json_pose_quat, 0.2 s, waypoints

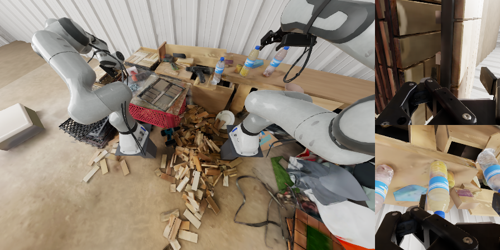R 349 -441 401, 47 1 -88, 2 100 2, 88. L 660 821 51, 25 78 -57, 18 54 82, 63. Camera -320 2 718, 49 1 -87, 1 -100 0
{"right": {"position": [0.349, -0.441, 0.401], "rotation": [0.243, 0.013, 0.970, 0.006], "gripper": 0.088}, "left": {"position": [0.660, 0.821, 0.051], "rotation": [0.071, 0.142, 0.873, 0.461], "gripper": 0.063}}

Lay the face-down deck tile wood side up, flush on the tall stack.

{"right": {"rotation": [0.244, 0.013, 0.970, 0.006]}, "left": {"position": [0.660, 0.824, 0.020], "rotation": [0.070, 0.141, 0.874, 0.459]}}
